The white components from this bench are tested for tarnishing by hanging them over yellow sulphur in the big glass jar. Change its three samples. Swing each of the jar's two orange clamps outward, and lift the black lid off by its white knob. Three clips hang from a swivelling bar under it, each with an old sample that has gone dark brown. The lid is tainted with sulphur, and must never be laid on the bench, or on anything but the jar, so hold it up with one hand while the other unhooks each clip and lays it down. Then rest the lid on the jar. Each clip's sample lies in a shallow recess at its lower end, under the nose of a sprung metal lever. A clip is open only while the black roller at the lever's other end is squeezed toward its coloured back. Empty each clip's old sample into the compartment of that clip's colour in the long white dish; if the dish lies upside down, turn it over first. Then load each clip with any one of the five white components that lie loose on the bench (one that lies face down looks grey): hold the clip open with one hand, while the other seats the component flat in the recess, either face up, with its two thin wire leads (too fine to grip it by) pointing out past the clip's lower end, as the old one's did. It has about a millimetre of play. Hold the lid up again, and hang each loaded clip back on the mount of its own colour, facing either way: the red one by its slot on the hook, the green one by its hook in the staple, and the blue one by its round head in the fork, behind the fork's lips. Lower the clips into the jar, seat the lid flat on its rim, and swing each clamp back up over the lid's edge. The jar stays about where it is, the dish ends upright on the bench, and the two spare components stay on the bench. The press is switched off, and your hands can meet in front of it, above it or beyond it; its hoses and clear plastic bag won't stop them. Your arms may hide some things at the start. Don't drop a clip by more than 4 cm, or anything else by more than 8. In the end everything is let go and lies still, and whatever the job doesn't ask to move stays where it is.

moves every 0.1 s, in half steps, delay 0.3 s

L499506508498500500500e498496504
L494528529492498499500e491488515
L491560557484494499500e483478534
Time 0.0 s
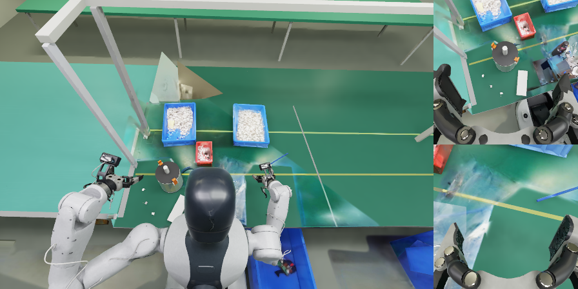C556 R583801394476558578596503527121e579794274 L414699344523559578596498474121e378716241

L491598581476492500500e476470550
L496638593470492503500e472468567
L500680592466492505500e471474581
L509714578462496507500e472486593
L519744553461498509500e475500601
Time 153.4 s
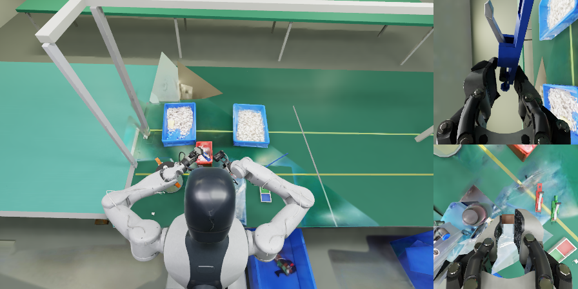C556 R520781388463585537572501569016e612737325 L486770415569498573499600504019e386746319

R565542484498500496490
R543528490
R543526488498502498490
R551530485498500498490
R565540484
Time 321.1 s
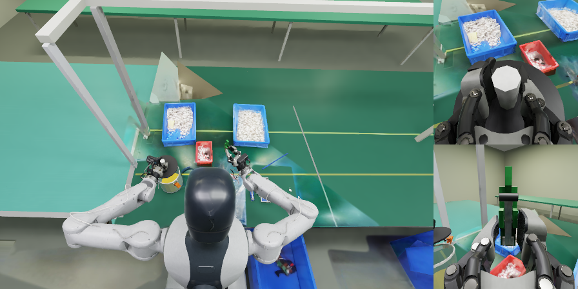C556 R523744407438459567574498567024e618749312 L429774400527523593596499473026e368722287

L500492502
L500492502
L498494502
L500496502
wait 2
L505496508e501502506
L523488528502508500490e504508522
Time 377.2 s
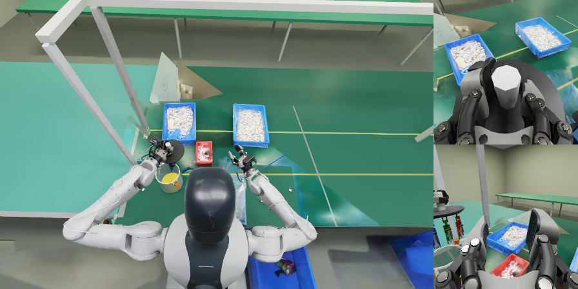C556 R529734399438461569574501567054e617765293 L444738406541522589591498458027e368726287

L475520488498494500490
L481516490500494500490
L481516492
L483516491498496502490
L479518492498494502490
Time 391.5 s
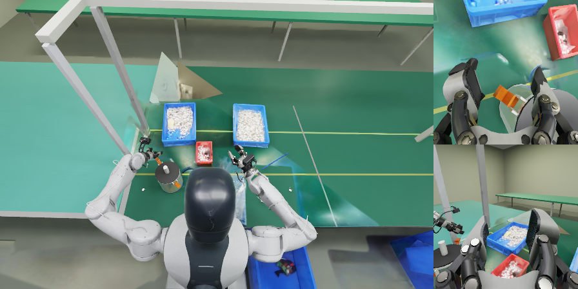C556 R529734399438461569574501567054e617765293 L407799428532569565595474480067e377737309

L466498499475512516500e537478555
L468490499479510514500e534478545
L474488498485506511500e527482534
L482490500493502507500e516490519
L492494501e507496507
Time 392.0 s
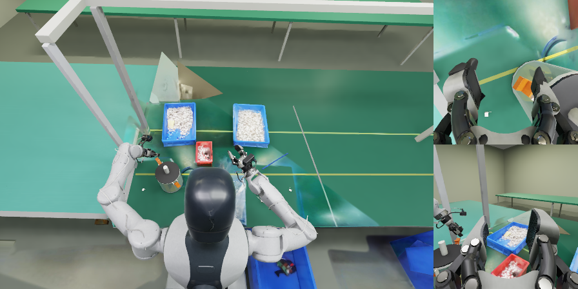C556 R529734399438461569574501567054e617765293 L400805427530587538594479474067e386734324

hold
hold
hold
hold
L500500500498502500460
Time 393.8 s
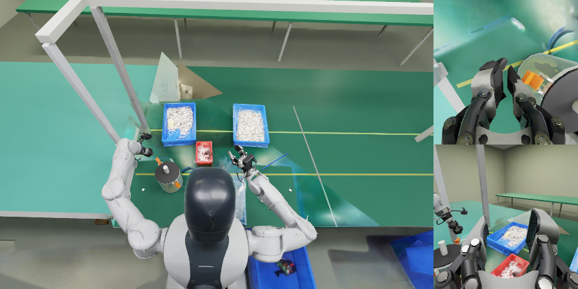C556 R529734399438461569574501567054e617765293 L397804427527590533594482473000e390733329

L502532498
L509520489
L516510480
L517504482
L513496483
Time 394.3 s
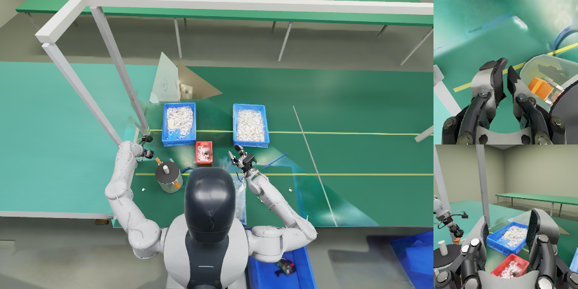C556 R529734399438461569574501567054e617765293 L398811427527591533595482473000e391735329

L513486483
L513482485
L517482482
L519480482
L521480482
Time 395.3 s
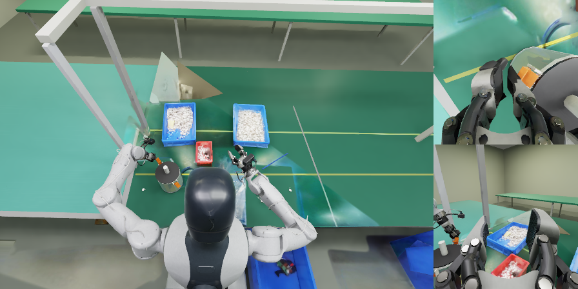C556 R529734399438461569574501567054e617765293 L404805419526591533595482474000e382732320

L511496493
L511496493
L511496493
L511496493
L511496493
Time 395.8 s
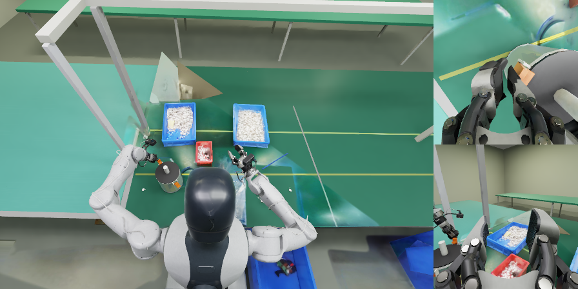C556 R529734399438461569574501567054e617765293 L407804416526591533595482473000e380731317

L511496493
L509496493
L506498495
L504498498
L504500500
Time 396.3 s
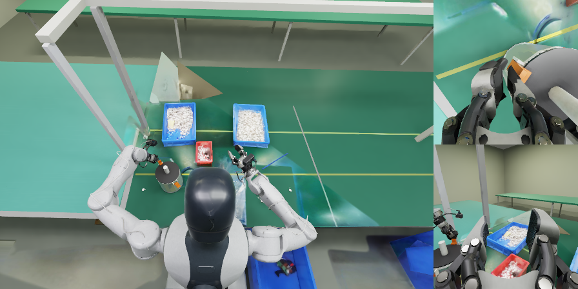C556 R529734399438461569574501567054e617765294 L409803414526591532595482473000e379731316

L504500500
hold
L498482504e500496500
L491446513e500486504
L486434519e501482506
L491456517e500488504
L499488506
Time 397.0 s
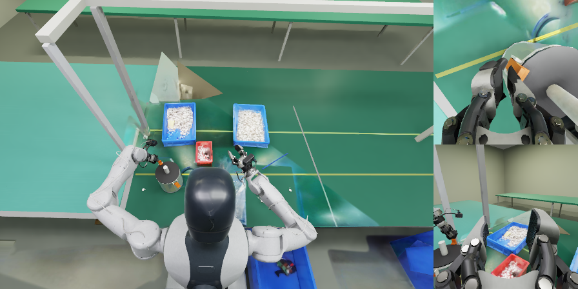C556 R529734399438461569574501567054e617765294 L409801414527591532594482473000e379730316

hold
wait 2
L508498497500502502500e500500498
L534488497502508504500e500498500
L568474494507516505500e500494502
L597458489511524507500e500490502
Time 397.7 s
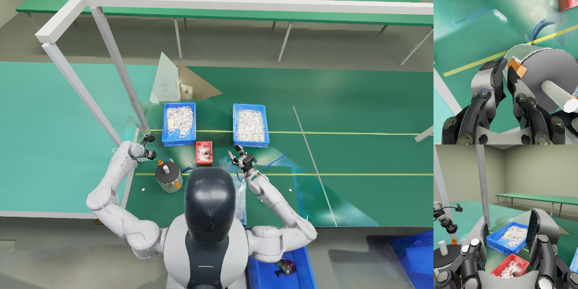C556 R529734399438461569574501567054e617765294 L408794416527591533595482473000e379728317

L619446480513530511500e502490504
L632440468517534513500e503488506
L639434458521536512500e503488506
L632432448523534512500e503486506
L621434441523532512500e503488506
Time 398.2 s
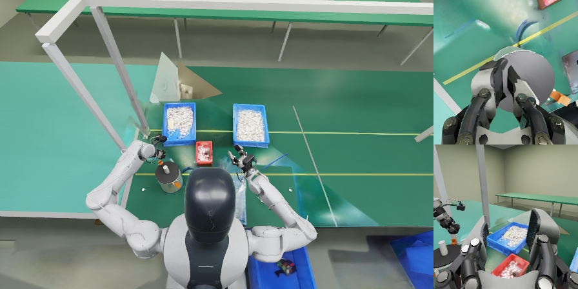C556 R529734399438461569574501567054e617765294 L428786412526590534589491456000e379726317

L607440438521530510500e503488506
L589450442519526508500e503490506
L564462454517520507500e502492502
L538476471510512503500e500494500
L515490489504506502500e500498500
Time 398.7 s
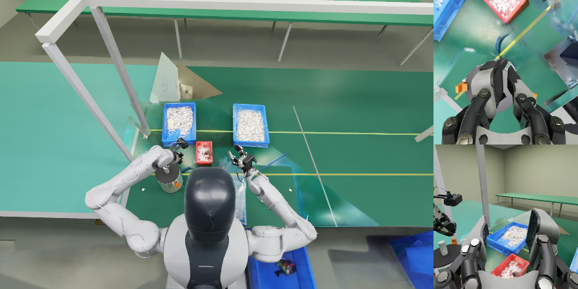C556 R529734399438461569574501567054e617765294 L458771399527586543574510434000e380724319

L504496498
hold
hold
hold
L491550467495506512500e495508492
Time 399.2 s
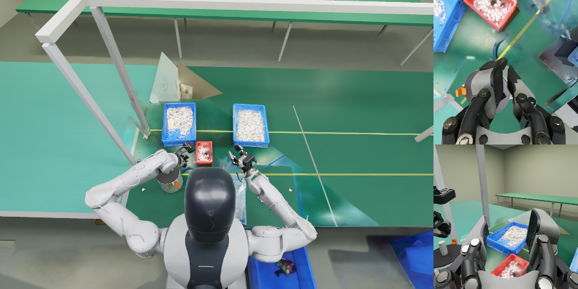C556 R529734399438461569574501567054e617765294 L464767394529584546568516429000e380723319

L466654383481524540500e488522479
L444722302467538555500e481534468
L465646354473526535500e488524477
L479578401483516518500e493514487
L488532459495508508500e495504492
L494522472494504505500
hold
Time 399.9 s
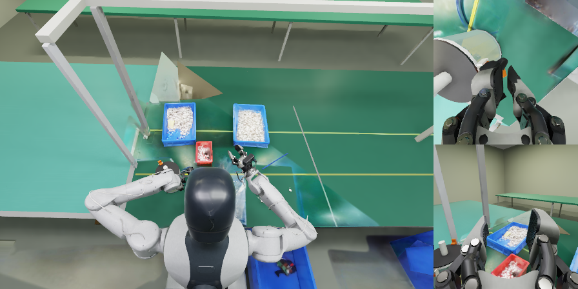C556 R529734399438461569574501567054e617765294 L457798366510595529548521415000e378727315

hold
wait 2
L498512500
L500524500
L500530498
L500532498
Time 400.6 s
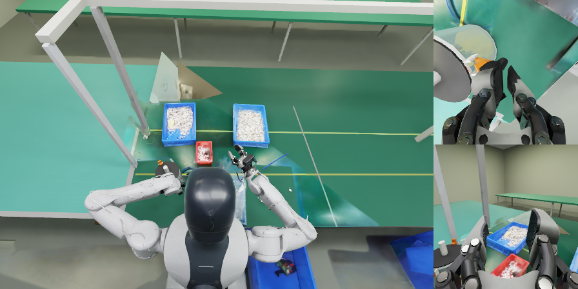C556 R529734399438461569574501567054e617765294 L456801362508596527544521413000e378728314

L500532500
L500532498
L494526505
L487522511
L489514511
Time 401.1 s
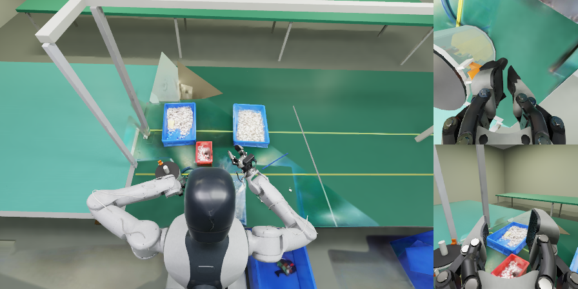C556 R529734399438461569574501567054e617765294 L456808362508596527544521413000e378730314

L487500511
L485490515
L484486520
L484480523
L482478526
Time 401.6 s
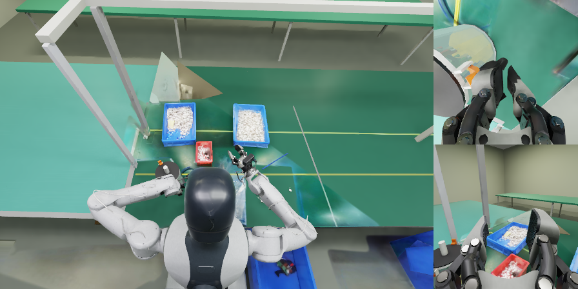C556 R529734399438461569574501567054e617765294 L453811364508596526544520412000e378731314

L480476528
L478480526
L478482526
L480482524
L485486517e498484500
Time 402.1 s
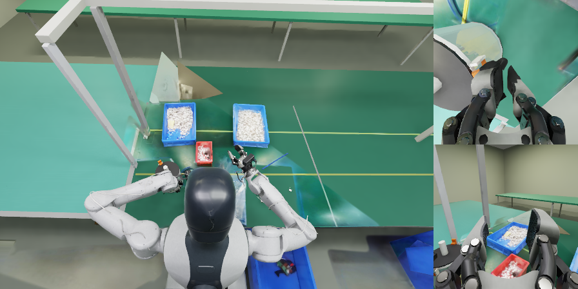C556 R529734399438461569574501567054e617765294 L450807368509596526544520412000e377728313

L489492513e500486502
L491496511
L491496511
L493496509
L493496511
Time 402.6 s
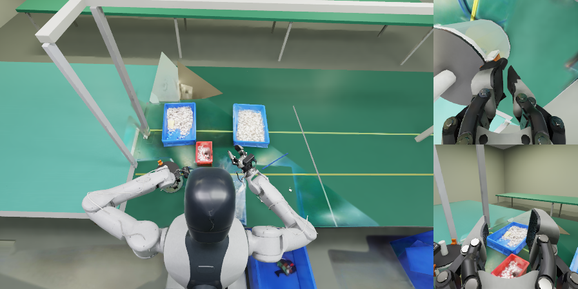C556 R529734399438461569574501567054e617765294 L447804372508596527544520413000e376726312

L493496511
L493494511
L493494511
L495494508
L497496506
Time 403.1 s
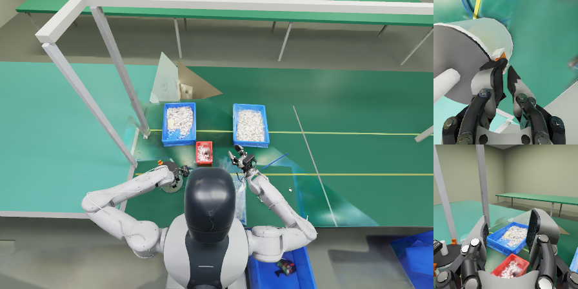C556 R529734399438461569574501567054e617765294 L445804374508596526544520413000e376725312

L497496506
L497496506
L497496506
L497496506
L497496506
L497498506
L498498504
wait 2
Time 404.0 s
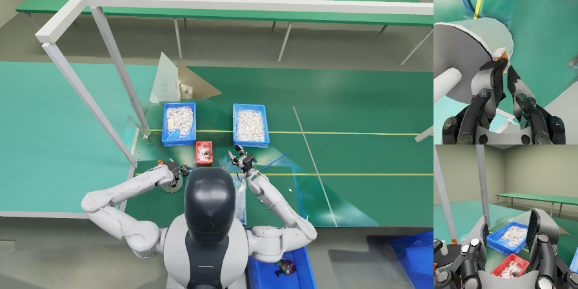C556 R529734399438461569574501567054e617765294 L445803374509596526544520413000e376725312

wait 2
L502488500
L504476496
L507470493
L511474487
L513476485
L511478485
L509478489498502500540
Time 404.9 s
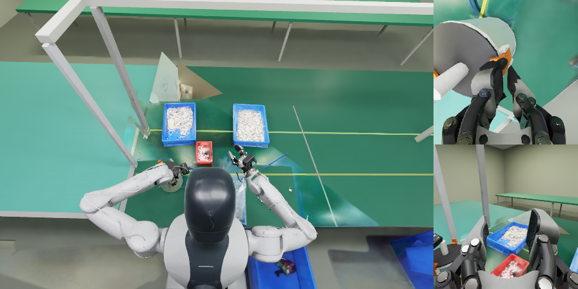C556 R529734399438461569574501567054e617765294 L444798375508596528545521413000e376724311

L507476491498502500540
L507472491498502498540
L507472491498502498526
L505474492498502500513
L505478492498504500505e500480502
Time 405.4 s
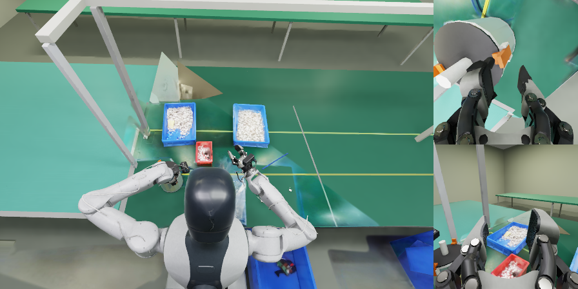C556 R529734399438461569574501567054e617765294 L445792374508596528545521414035e375722311

L505490492e500482500
L503500494
L505506490
L505506490
L505506490
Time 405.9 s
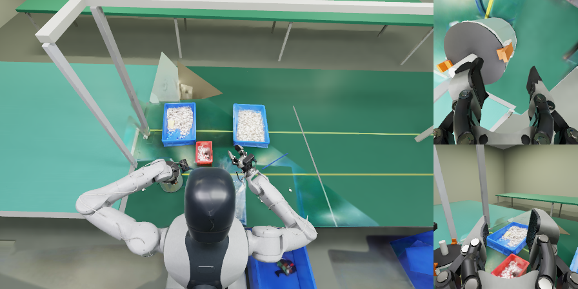C556 R529734399438461569574501567054e617765294 L445786374508596528545522413054e375719311

L505506490
L507506489
L505504493
L504502496
L502502496
L502502498
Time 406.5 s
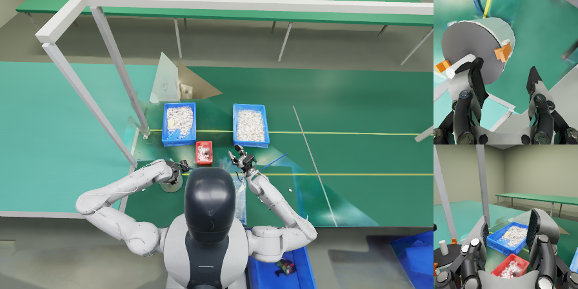C556 R529734399438461569574501567054e617765294 L446786373508596527545521413054e375719311

hold
hold
hold
hold
hold
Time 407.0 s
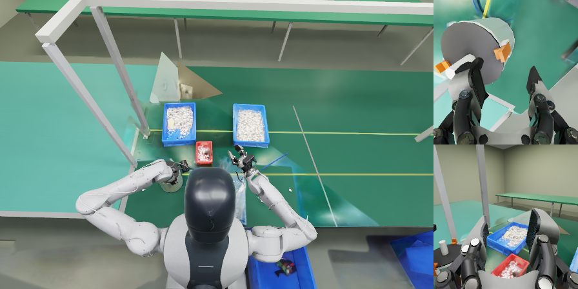C556 R529734399438461569574501567054e617765294 L446786373508596527545521413054e375719311

hold
hold
hold
hold
hold
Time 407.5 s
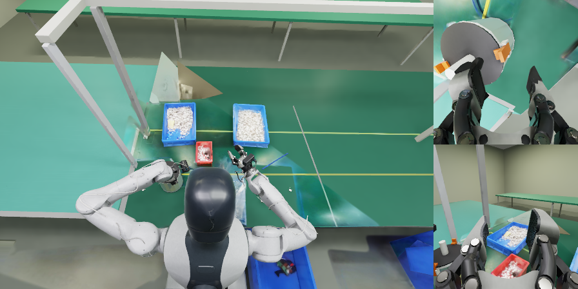C556 R529734399438461569574501567054e617765294 L446786373508596527544521413054e375719311

hold
hold
hold
hold
hold
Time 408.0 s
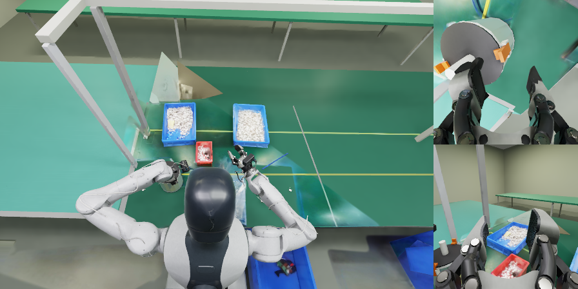C556 R529734399438461569574501567054e617765294 L446786373508596527544520413054e375719311

done
